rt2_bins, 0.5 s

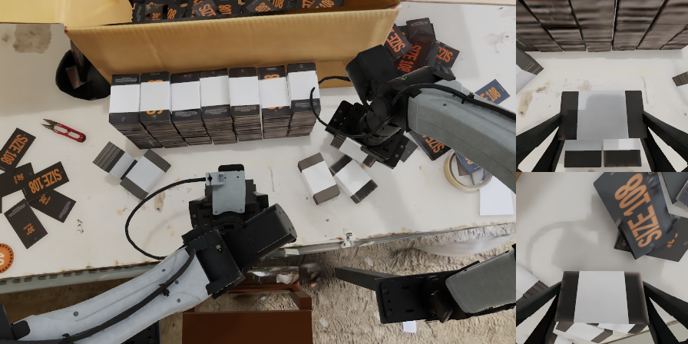R 307 -214 31, 4 1 -100, -61 -79 -3, 97. L 217 51 51, 60 0 -80, -2 -100 -1, 89. Camera 115 10 707, 22 -2 -97, -11 -99 0

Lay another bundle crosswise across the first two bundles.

0 128 127 127 128 128 127 0 128 128 129 128 127 128 59
